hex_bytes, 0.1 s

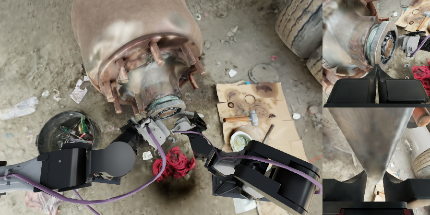R 111 662 200, -20 19 96, 75 -60 28, 33. L -58 442 126, 55 37 75, 61 43 -66, 0. Camera 1042, -4 94 34, 100 4 0

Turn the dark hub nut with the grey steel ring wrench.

81B75E8008398148ADFFF8267FA805800800800FFF
